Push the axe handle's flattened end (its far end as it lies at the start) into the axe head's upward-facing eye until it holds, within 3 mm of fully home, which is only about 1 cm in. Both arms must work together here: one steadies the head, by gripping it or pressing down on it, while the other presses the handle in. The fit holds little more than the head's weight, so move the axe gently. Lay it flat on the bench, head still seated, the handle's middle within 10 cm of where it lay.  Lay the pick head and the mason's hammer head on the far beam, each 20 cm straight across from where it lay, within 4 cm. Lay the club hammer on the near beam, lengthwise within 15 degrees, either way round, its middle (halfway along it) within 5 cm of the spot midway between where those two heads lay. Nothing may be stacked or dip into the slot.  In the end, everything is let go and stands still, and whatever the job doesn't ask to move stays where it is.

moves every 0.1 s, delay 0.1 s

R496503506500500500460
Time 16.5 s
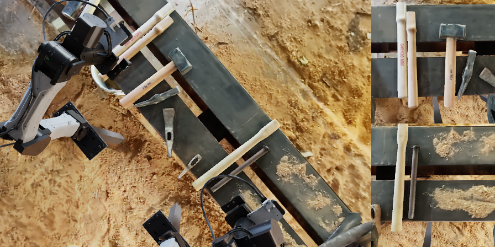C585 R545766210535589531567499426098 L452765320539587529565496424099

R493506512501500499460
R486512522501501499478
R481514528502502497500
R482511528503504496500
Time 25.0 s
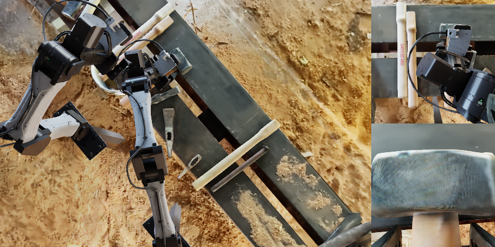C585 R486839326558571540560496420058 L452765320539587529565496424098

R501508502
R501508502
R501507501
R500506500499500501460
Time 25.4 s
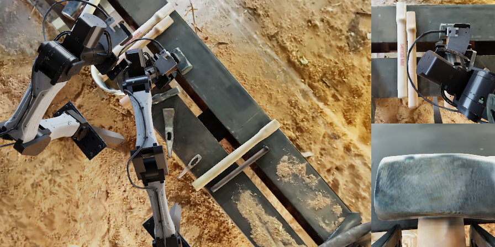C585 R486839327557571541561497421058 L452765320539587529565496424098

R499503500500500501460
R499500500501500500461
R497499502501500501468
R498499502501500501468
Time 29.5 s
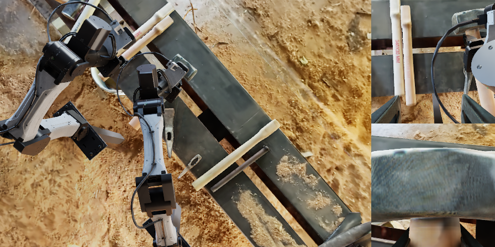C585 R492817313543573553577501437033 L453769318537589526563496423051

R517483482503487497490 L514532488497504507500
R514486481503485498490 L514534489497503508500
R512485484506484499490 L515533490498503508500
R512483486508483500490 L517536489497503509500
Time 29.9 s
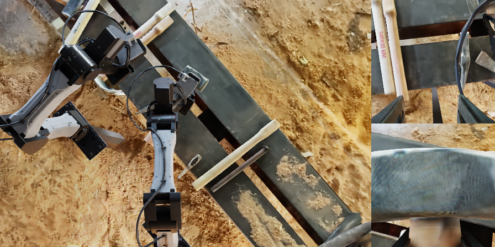C585 R501815302539575553583496445033 L457779312531593518558497418047

R507482497509487500490 L512526494498501506500
R509482499510487500490 L512527495498501506500
R509483498511486500490 L513528493498501507500
R510486490511483501490 L516536488497503509500
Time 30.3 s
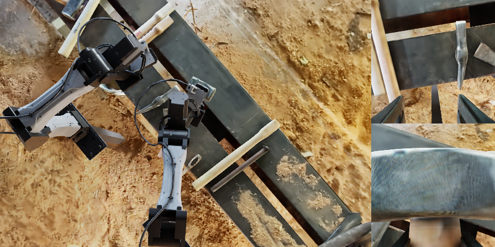C585 R507813293533576556589495454033 L461789308524596513554498416047

R505488496509486502490 L512528492497502507500
R508487497510486501490 L511529493497502507500
R507487499511484502490 L512529492498502507500
R507488491510481502490 L514537487497504509500
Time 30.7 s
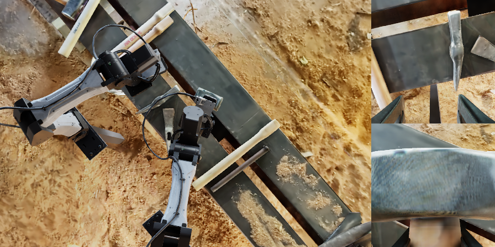C585 R513813284528576558592495462033 L465798304517598507550498413047

R502488499510483503490 L510529489497502508500
R505487498510482502490 L510529491497502508500
R505488495510480503490 L512529490497502508500
R503490491509478504490 L512534487497503509500
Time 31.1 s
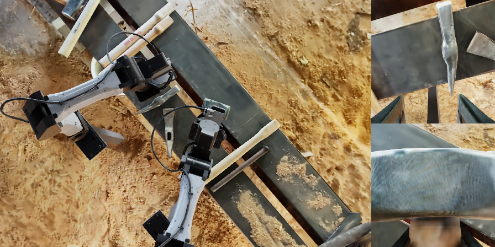C585 R520811275523576560595494471033 L469808300509600502545498411047

R505491486509477504490 L509531488497503508500
R506492484508475504490 L505523492498501506500
R501494486508474505490 L504515495499500505500
R498496484507472506490 L502510496499500504500
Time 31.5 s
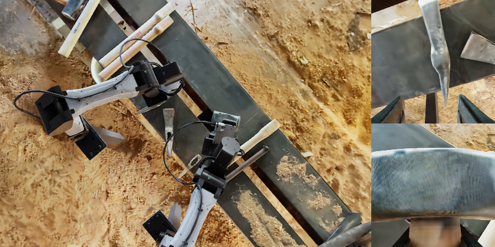C585 R531809263518576563598492482033 L473817297503600499542498409047

R494497484507470507490 L499507497499500503500
R490497485508470509490 L498503499
R488496489508471510490 L497501499
R485492496510473511490 L497501499
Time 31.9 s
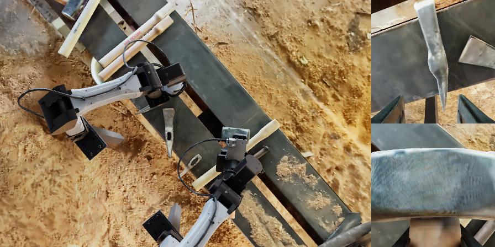C585 R538811252513579561599490493033 L474818297502600499541498409047

R482487504512474512490 L496501499
R481486510514476513490 L496501499
R480487514514478514490 L496501499
R478491515514480516490 L496501499
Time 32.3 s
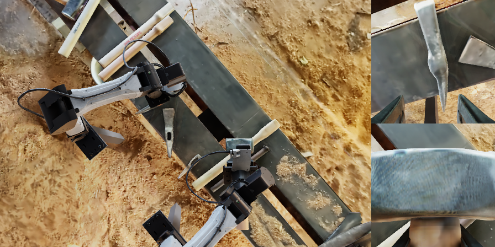C585 R542809245509580559599486505033 L474818297502600499541498409047

R476495515513482518490 L497501499
R475498515512483520490 L498501499
R475499515512484521490
R475499515512484521490
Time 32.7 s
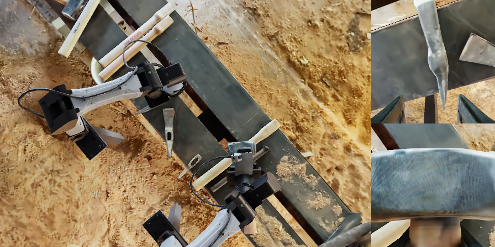C585 R544808242507580559598483511033 L473819296500600498542498409047

R475498517513485522490
R473498519513487522490
R471498522514488523490
R469498523514489523490
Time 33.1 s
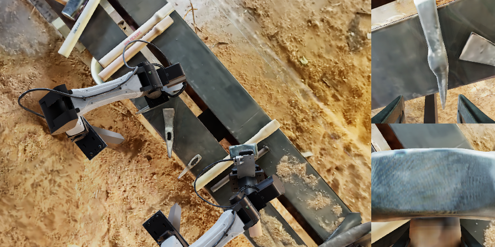C585 R546808241506581558597482515033 L473819296500600498542498409047

R469498523514489523490
R469498523514489523490
R469498523514490523490
R470497522514490522490
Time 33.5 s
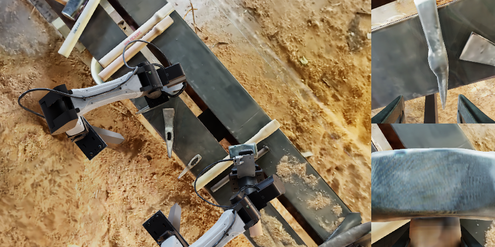C585 R545809241504581558597483516033 L473819296500600498542498409047

R472495520514491520490
R474490518514492518490
R476486517515493515490
R478483517515493512490
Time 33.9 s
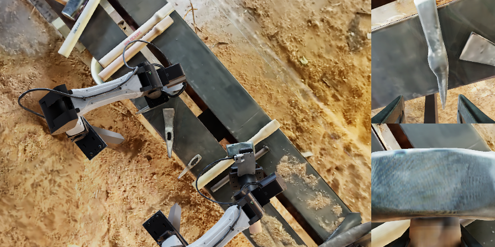C585 R543812242496581558598492518033 L473819296500600498542498409047

R480484515514494511490
R482486513512494509490
R485487511511495508490
R487489509509495507490
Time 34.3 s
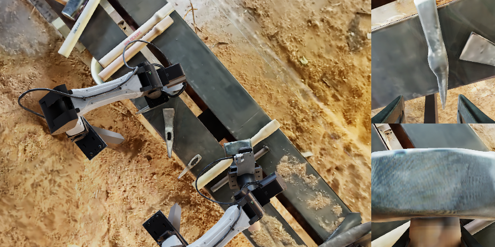C585 R541810244491578562598495520033 L473819296500600498542498409047

R489491508508496506490
R490492506506496505490
R492494505505497503490
R494496503503498502490
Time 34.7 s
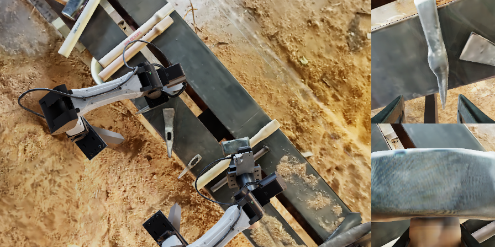C585 R539808246487574566598498522033 L473819296500600498542498409047

R496498502
R497498501
R498498501
R498499501
R498499501
R498499501
R498498501
R498498501
R498499500
R498499501
R498498501
R498499501 L500506500500497500500
R498499500 L500512499500495500500
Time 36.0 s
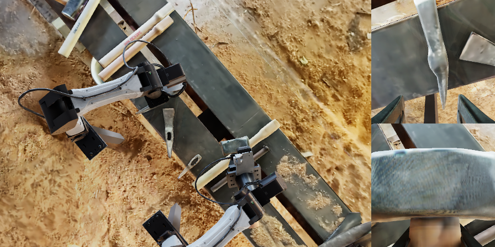C585 R539808246486574566598498522033 L473819296500600498542498409047

R498499500 L500527498500490500500
R498499501 L499538497500486501500
R498499501 L500534497500488500500
R498499501 L503530499501489499500
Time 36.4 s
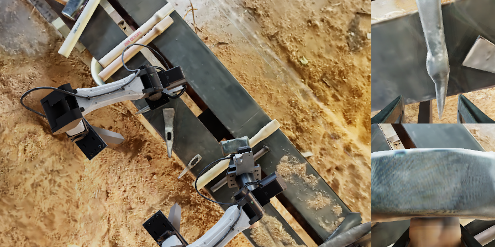C585 R539808246486574566598498522033 L472826295498600497549499413047

R498499501 L505525501501491497500
R498499500 L504525501501491498500
R498499501 L502521500501493499500
R498499501 L502518500501495499500
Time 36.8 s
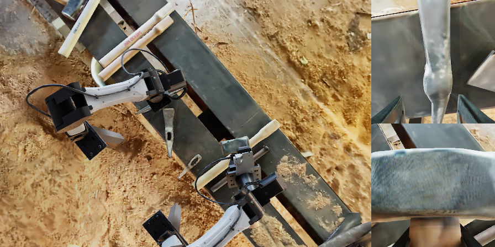C585 R539808246486574566598498522033 L473833295499600498556499417047

R498499500 L501515500501497499500
R498499501 L499515501
R498499501 L498515501
R498499501 L498513500
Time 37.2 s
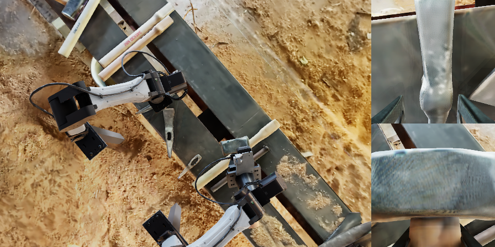C585 R539808246486574566598498522033 L474837295500600498558499419047

R498499501 L498513500
R498499501 L497513500
R498499501 L497510500
R498499501 L496508500
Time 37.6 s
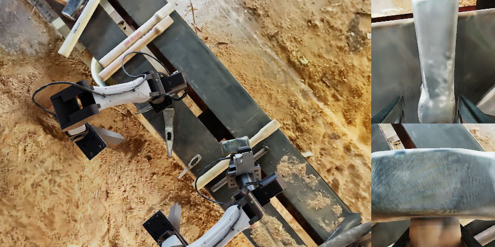C585 R539808246486574566598498522033 L474840295500600498559499419047

R498498501 L497505500
R499498501 L496505500
R499498501 L495504499
R499498501 L495504499
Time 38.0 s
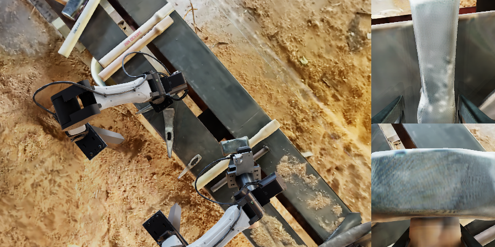C585 R539808246486574566598499522033 L475840295501600499559498419047

R499498501 L496504499
R499498501 L498502500
R499498501 L499501500500500500460
R499499501 L499501500500500500460
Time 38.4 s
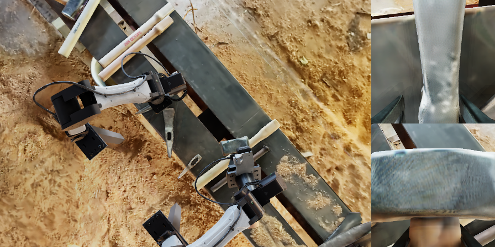C585 R539808246486574566598499522033 L474841295500600498559499419038

R499498501 L499500501500500500471
R499499501 L499500500500500500474
R499499501 L499500500500500500473
R499499501 L499500500500500500473
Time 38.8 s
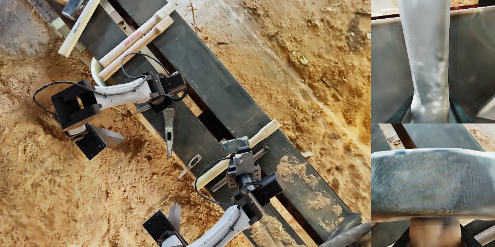C585 R539808246486574566598499522033 L474841295500600499559499419027

R499499501
R499499501
R499498501
R499499501
R499499501
R499499501
R499499501
R499499501
R499499501
R498499501
R498499501
R498498501
R499499501
R499499501 L499495500
R499499501 L499491500
R498498501 L499474500
R498499501 L499458500
R499499501 L507446506500503499490
R499499501 L521437515502506495490
R498498501 L532449525502510494490
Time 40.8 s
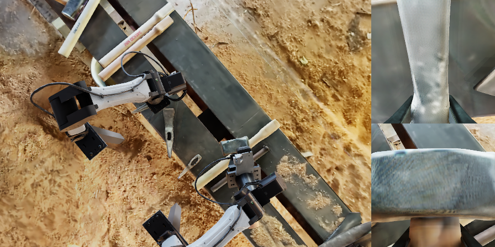C585 R539808246486574566598499522033 L472835294496600497558500419027

R498499501 L533466531502514495490
R499499501 L529482530501515498490
R499499501 L529493530500517500490
R498498501 L532493531501518499490
